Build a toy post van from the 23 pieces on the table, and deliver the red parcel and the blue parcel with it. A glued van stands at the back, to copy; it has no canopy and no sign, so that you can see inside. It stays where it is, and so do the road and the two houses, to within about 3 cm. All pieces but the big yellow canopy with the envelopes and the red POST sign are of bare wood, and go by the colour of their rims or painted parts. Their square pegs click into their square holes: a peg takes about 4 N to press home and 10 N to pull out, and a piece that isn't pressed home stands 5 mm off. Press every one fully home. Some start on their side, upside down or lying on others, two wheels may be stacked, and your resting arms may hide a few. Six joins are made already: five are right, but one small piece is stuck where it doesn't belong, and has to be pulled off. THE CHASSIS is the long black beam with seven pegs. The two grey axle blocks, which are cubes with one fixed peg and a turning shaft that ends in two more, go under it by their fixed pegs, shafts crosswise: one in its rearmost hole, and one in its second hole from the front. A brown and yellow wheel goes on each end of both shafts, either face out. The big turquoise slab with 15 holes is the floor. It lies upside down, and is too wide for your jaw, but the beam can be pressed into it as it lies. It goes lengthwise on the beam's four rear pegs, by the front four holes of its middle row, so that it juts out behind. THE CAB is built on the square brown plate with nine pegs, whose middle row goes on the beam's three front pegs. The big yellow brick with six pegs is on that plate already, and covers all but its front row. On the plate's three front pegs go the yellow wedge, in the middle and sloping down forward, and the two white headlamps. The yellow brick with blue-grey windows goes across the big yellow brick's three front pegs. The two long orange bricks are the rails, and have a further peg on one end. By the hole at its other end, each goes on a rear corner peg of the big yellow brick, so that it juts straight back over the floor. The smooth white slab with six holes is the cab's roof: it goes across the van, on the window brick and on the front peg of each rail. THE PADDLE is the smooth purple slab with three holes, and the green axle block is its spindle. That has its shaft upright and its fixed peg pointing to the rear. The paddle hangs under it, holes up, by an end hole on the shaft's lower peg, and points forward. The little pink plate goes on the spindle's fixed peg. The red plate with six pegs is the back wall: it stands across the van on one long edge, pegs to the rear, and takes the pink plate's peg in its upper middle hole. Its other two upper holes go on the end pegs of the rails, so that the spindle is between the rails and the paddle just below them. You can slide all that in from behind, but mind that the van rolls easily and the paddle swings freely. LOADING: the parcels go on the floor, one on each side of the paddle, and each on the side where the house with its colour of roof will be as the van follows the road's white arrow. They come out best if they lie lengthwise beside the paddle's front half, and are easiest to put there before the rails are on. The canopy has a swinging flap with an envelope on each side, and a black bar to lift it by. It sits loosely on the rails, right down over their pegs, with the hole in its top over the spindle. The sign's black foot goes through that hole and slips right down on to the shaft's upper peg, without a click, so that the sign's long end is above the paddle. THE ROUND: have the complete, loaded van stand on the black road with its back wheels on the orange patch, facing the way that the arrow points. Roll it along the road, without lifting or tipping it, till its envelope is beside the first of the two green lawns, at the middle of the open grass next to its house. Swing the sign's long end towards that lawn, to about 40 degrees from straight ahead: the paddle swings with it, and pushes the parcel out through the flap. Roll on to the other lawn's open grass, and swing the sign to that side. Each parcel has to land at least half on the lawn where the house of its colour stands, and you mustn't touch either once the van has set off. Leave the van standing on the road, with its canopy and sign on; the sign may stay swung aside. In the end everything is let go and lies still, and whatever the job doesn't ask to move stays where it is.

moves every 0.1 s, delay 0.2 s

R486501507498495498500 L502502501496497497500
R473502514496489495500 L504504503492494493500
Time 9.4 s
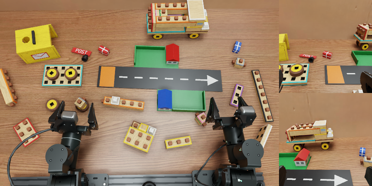C570 R568679311494502600599511506094 L448679307509505599600496491094

R469504516495488494500 L502503503491492492500
R468500516495488492492 L497495504491488490488
R465489516499486492492 L495490504492485489488
R469482515501488492500 L495490504493486490494
R466480515502487492491 L495491504493485489488
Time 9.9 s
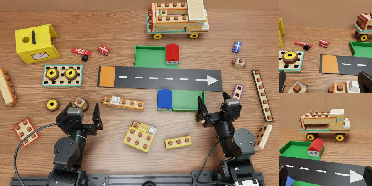C570 R554685317475515596597507524086 L453685308506523597599487497082

R461479516502484492491 L496491505492485488488
R466479514502486493500 L497489505494487489494
R463481513502484493492 L498488506494486488488
R458481513502482493492 L500489506494486487488
R463481511502484494500 L501488506495488488494
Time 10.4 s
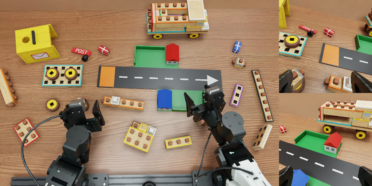C570 R543686321462524589592501539074 L453687309497537593597479511065

R461482509502483494491 L502488506495487487488
R457485509500481493491 L504488507494486486488
R463486508501483495500 L504488507496488488494
R462488506501482495500 L504489508495487486500
R457491504500480494500 L506490509493487485500
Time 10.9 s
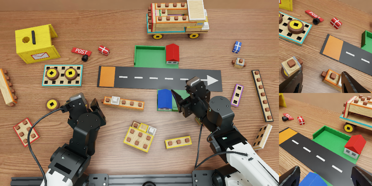C570 R529687325448535578582497557061 L455688311490552585592471528048

R464490504501483495500 L506488509496490488500
R463492503502482495500 L508490509496490487500
R460496502500479494500 L510493508492489486500
R455504499498476493500 L513493510490487483500
R454506497499474493500 L515495511489486482500
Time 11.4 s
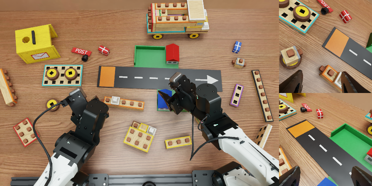C570 R517691325437546562569496573061 L456689312485566574583468545048

R457511494499474494500 L515496510490486481500
R459514493499474494500 L514495511490486481500
R469507495501480496500 L511494509494489485500
R472509494502481497500 L511495509494490486500
R472513493501481497500 L511496508493490486500
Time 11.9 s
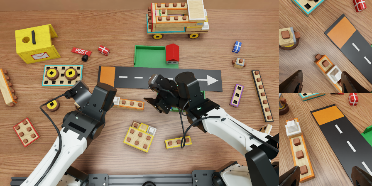C570 R504702323429560537546499589061 L461692315487582556569467564048

R474516492500481497500 L510496508493491488500
R476520491500481497500 L510497508493491488500
R477521491500481498500 L510497508492491488500
R477524490500482498500 L510497508492491488500
R481515492501485500500 L509496507496494490500
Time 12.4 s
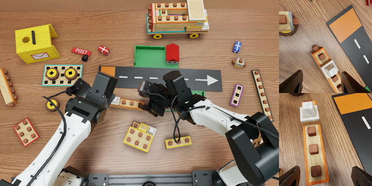C570 R498713319429567520528502596061 L463694316491590543558469576048

R485501497503490502500 L510497507494492489500
R487491502504493504500 L511499507490490487500
R488489504504495504500 L513502509487488485500
R488489504503495503500 L514503509486487484500
R489489504503496503500 L515503508486487483500
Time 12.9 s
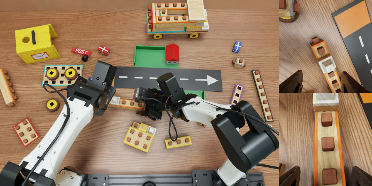C570 R497720316429570512519503598061 L466696318499596527544476587048

R489490504503496503500 L515504508486486482500
R492493501502497503500 L515504507487487483500
R495496500501498502500 L514503506488488485500
R497498501 L513501505490490487500
R498499501 L512501505491491488500
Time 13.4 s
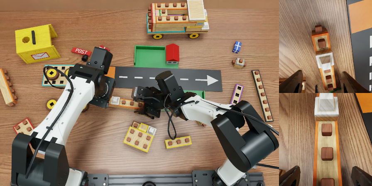C570 R494717317427568511516502599061 L468700319511599509528488595047

R499499501 L511501505492492489500
L510502505492492489500
L508500504493492490500
L506498504495494493500
L505495505498496495500
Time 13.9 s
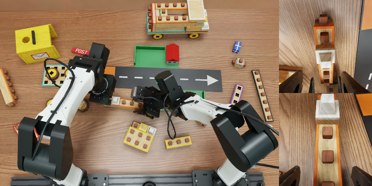C570 R494717317427567511516502599061 L471703319521598498518498598047

L505495505500498497500
L503495505500498497500
L503495505
L502495505
L502497503
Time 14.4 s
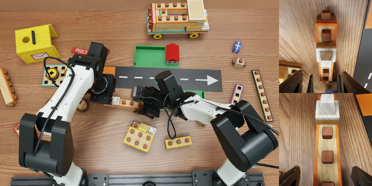C570 R494717317427567511516501599061 L472703320524597496516500599047

L501498501
hold
hold
hold
hold
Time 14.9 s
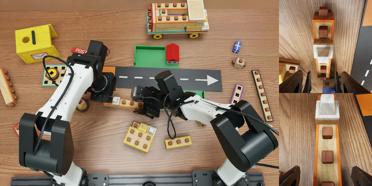C570 R494717317427567511516501599061 L472702320526596497515500599047

hold
R495505501
R491509502501500500500
R492510501
R494511502
R494509504
R493509504
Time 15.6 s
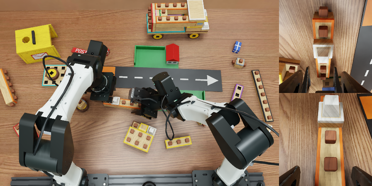C570 R491719316426566510514500599061 L472702320526596496515500599047

R494509503499502498500
R496507504499502498500
R496506505
R495506505
R494507505
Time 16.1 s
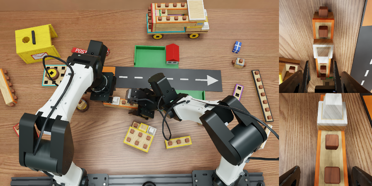C570 R488721317426567510514500599061 L472702320526596496515500599047

R496506504
R499504504
R500503503
R500503503
R500503503
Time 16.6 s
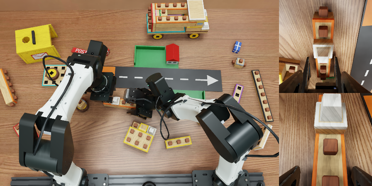C570 R487723318426567511514500599061 L472702320526596497515500599047

R500503503
R500502502
hold
hold
hold
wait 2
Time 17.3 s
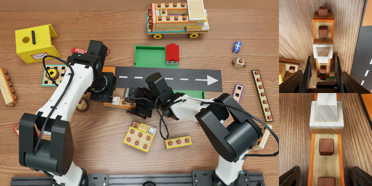C570 R487723318427567511516500599061 L472702320526596497515500599047

R500501500500500500460
R500500500500500500460
R501500500500500500477
R501500500500500500487
R500500500500500500487
R500500500500500500487
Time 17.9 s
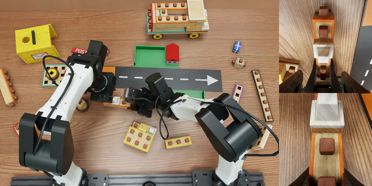C570 R487723318427567511516500599031 L472702320526596497515500599047

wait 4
L501507499
L503513499
L502514497
L503518493
L503519491497500500500
L503519492497500500500
L503518491496500500500
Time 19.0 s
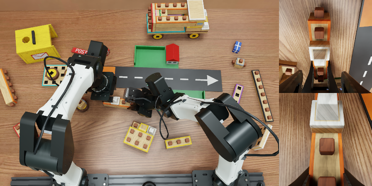C570 R487723318427567511516500599031 L473705322527596498514498599047

L503515492497500500500
L504515492
L505515493
L506516493497500500500
L505514492497501500500
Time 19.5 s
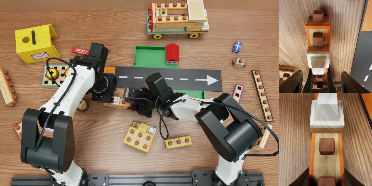C570 R487723318427567511516500599031 L473708322527596498514498599047

L505511491497501500500
L504509491497501500500
L504509491
L504509491
L504508491
L503507493
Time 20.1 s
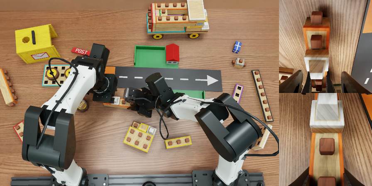C570 R487723318427567511516500599031 L473709322526596497514499599047

L502504496
L501502498
hold
hold
hold
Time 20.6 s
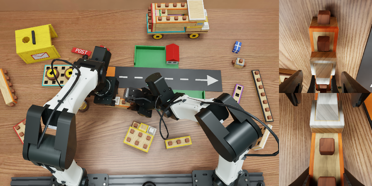C570 R487723318427567511516500599031 L474711320526596495515501599047

L501500500500500500460
L500500500500500500460
L500500500500500500481
L500500499500500500490
L500500499500500500490
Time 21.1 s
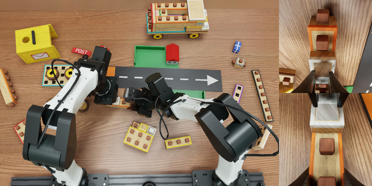C570 R487723318427567511516500599031 L474711320526596496515500599017

L500500499500500500490
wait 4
R514525491494503492490
R527550483489505484490 L500500500
R537569477484507478490 L506489506504500496490
R546586470481509472490 L511478512507500493490
R545584471482509473490 L516469517510500490490
R544579472484509474490 L520461521512500487490
R532557480490506481490 L520461521512501487490
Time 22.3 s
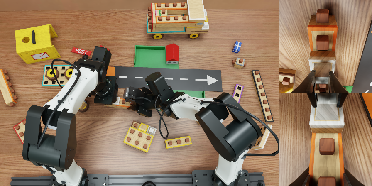C570 R487723318427567510515503599031 L474711320526596496514500599017

R520534487495504489490 L520462520512501488490
R508513495500502496490 L509466509505501494490
R499496500503500502490 L499470498499501501490
L500470501
R505503500 L505475504503501497490
R508506502502503496490 L507477506504502495490
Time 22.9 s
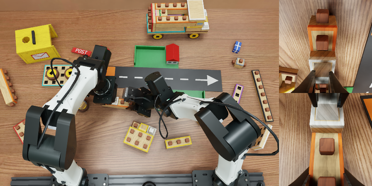C570 R485721317424565508513503599031 L472709319523597494513504599017

R508506502502503496490 L507478506504502495490
R508506502502503496490 L508478506504502495490
R508506503502503496490 L508478506504502495490
R509507502502503496490 L508480506504502495490
R509510502501503495490 L508483505504502495490
R510512501501503495490 L508486504504502494490
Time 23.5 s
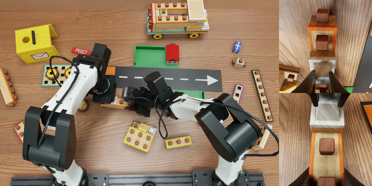C570 R484720318423563509513502599031 L472707320521597493513504599017

R511514500500502494490 L509489503503501494490
R511516499499502494490 L509491503502501495490
R511517498499502494490 L509493502502501495490
R511519498499502493490 L509494502501501495490
R511520497498502493490 L508495501501501496490
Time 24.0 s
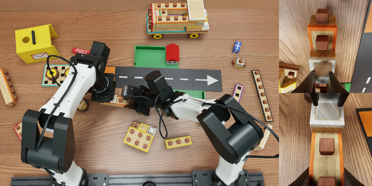C570 R484718319422562510513500599031 L472705320522597496513501599017

R511520497498502493490 L508496501501501496490
R511520496498502493490 L507497500501501496490
R511521496498502493490 L507497500500500496490
R510521496498502493490 L507497500500500496490
R511521496498502493490 L507498500500501496490
R511522496498502493490 L507498500500500497490
R511522496498502493490 L507498500500500497490
R511522496497502493490 L507498500500500497490
R510522496497502493490 L507498500500500497490
R510522496497502493490 L507498500500500497490
R510521496497502493490 L507498500500500497490
R510521496497502493490 L507498500500500497490
R500500500500500500490 L500500500500500500490
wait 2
R500503498 L500502499
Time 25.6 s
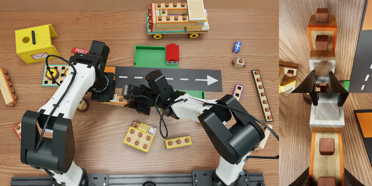C570 R484717320422561511514499599031 L472703321523597497514500599017

R500504498 L500503499
R501504498 L500503499
R500504498 L500502499
R500504498 L500501500
R501504498 L500500500500500500490
R501505498
R501505498
R501505498
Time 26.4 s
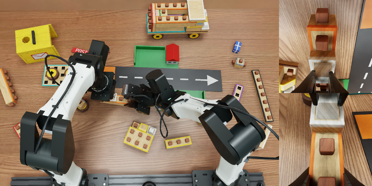C570 R484716320422561512514498599031 L472703321523597497514499599017

R501505498
R501505498
R501505498
R501505498
R501505498
R501505498
R501505498
R501505498
R501505498
R501505498
R501505498
R500504498
R500501499500500500490
R500500500
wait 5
R523547485490504485490
R546593471481509470490 L500500500
R558616464476511463490 L507485507505500496490
R566628457473512459490 L509472515510500494490
R500500500500500500490 L500500500500500500490
R500500500500500500490 L500500500500500500490
R504507496498501498490
R505507496497501498490
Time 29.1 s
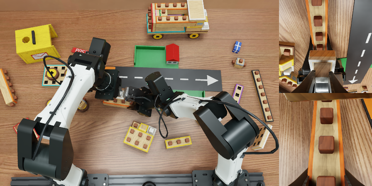C570 R487724319427567510516502599031 L480696321537593500517494598017

R505508495497501497490
R505508495497501498490
R504507496497501498490
R505508495497501497490
R505507496497501498490
R504507496497501498490
R504507495497501498490
R505507495497501498490
R505507495497501498490
R504507495497501498490
R504507495497501498490
R505507495497501498490
R504507495497501498490
R505507495497501498490
R505507495497501498490
R504507495497501498490
R505508495497501498490
R503506497
R501502499499500499490
R500500500500500500490
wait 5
R500501499499500500527
R500501499499500500528
R500501499499500500518
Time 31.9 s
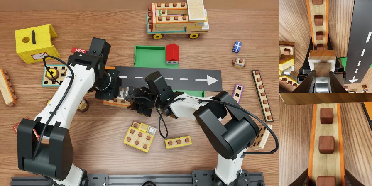C570 R487724319427567511516501599039 L480696321538593499517494598017

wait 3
R502499499 L493498500
R503497499 L486496500
R507494499 L484496500501508501490
R511492499 L482497499502516504490
R516487497 L483500499504522506490
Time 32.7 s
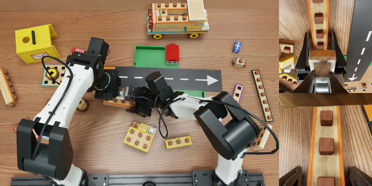C570 R486723319426566511515501599057 L479695320541591498517495598017

R522486497 L484504499504525507490
R524481498499503499500 L485509498503526508490
R519472500501503501500 L484516498502527511490
R515455504504503504500 L482523496501525514490
R517448507504504504500 L482527496500523515490
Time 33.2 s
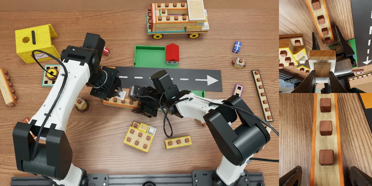C570 R494720318430571511519504598057 L481688318545589492544486589017

R518450508504505504500 L481526496499520516490
R519450512505506505500 L481526497500519517490
R520449516505507505500 L481527498500519517490
R522447518505508505500 L480528497500519518490
R524449522506508505500 L480528497500519519490
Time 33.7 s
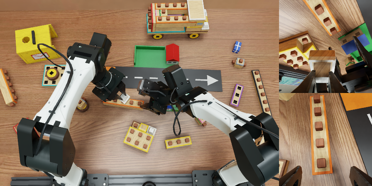C570 R503706319432572517528504596057 L484688314543589484565482574017

R526452523506508505500 L480528497500519519490
R528456523505509505500 L480528498501519519490
R530461523506509505500 L480528498501519519490
R532465524506508505500 L480528498501519519490
R533468524506508504500 L480528499501519519490
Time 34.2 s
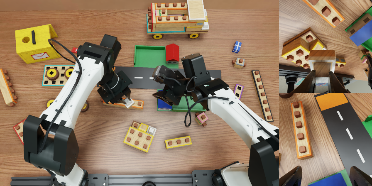C570 R516695327436571527543504590057 L488688310538590478580480557017

R532472524506507504500 L480529499502519519490
R532475524506507504500 L481529499502519519490
R532478524506507504500 L481528499502519519490
R532483524505507504500 L480529499502519520490
R532488524504507504500 L480529501502520520490
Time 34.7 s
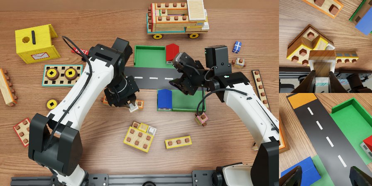C570 R532690337442571540558502582057 L492690306532591474590479537017

R532493525503507504500 L480529501503520519490
R532496525503507504500 L480529502503520519490
R530496524504507504500 L480529502503519519490
R527495522505507504500 L479529503503517519490
R520493519505505503500 L477527505503515519490
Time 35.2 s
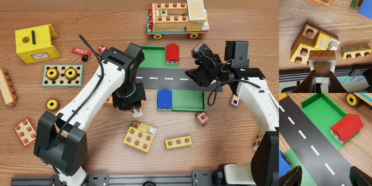C570 R548692346449571548570502571057 L495691303524592470597480516017

R511492513504502503500 L478529504504518519490
R504490509503500503500 L480531503505522519490
R501488507504499503500 L478530505504519519490
R500488507504499503500 L477530506505519519490
R500488506504499503500 L476531508505518519490
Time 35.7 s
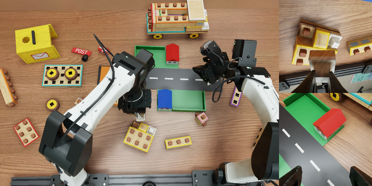C570 R553694349451570552573501568057 L499693299517593469598480495017

R500488506504499503500 L477531507505518519490
R499490505503499503500 L475530509505514519490
R498493502502498503500 L473530509505514519490
R497496501 L473531509505515519490
R498498500 L474533508505517519490
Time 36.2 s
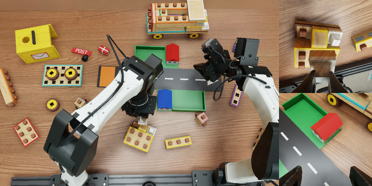C570 R553691350450568553573500568057 L500695297511594469596482479017

L473534507505516519490
L471532508504512519490
L469530509503508519490
L469528511503505519490
L470528510503504519490
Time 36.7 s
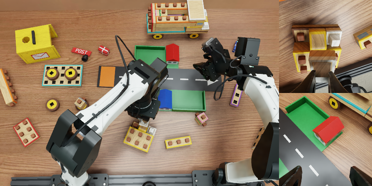C570 R552691350448567553573501569057 L501697296507595471592482466017

L470528510503504519490
L470527510503504519490
L472523511504503517490
L476514512506503514490
L481507512507503511490
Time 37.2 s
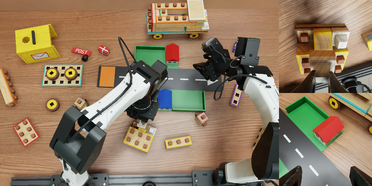C570 R552691350448567553573501569057 L498702295500595467593488465017

L485504510506502508490
L488503508505502507490
L491502506503501505490
L494501504502500503490
L497500503
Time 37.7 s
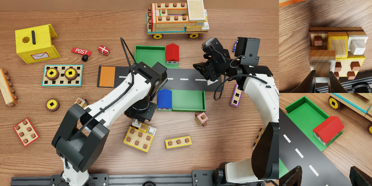C570 R552691350448567553573501569057 L495704297492596472592497462017

hold
hold
hold
hold
hold
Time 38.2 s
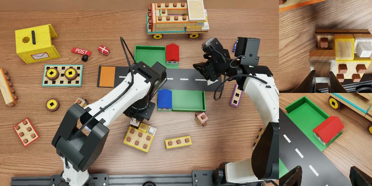C570 R552691350448567553573501569057 L494704298491596473592498462017

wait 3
L501503500
L501506500
L500509499
L499511497
L499509497
L499509497
L499509498498500501490
L498508497
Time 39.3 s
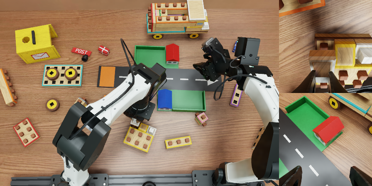C570 R553691350448567553573501569057 L494707299491596474592498462017

L499508497497500501490
L499506497497500501490
L500505498
L501503498
hold
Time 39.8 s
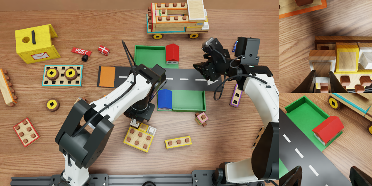C570 R553691350449567553573501569057 L494710298489595472592499462017

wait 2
L502500497498501499490
L503500494
L503500495
L502500496
L502500497
L501500497
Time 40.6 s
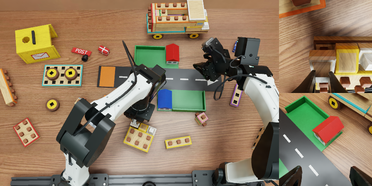C570 R553691350449567553573501569057 L494710298490595471592498462017

L501500497
L501500497
L501500498
hold
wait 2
L500500498
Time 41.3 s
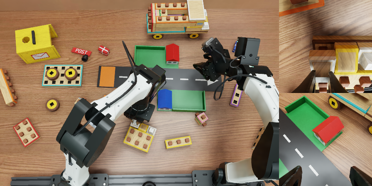C570 R553691350449567553573501569057 L494710298490595470592498462017

L499501496
L499502496
L500501498
hold
L501499499
hold
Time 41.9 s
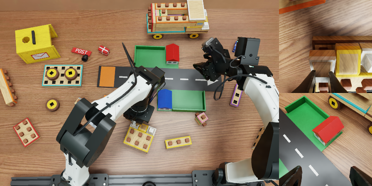C570 R553691350449567553573501569057 L493712297490595469592498462017

L501499499
hold
L501499499
L501500499
L500501499
L500502500
L500502500
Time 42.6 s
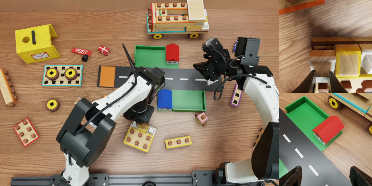C570 R553691350449567553573501569057 L493713297490595470592497462017

hold
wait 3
L500507500499500501490
L500513501499499502490
L499513500
L498515500498499503490
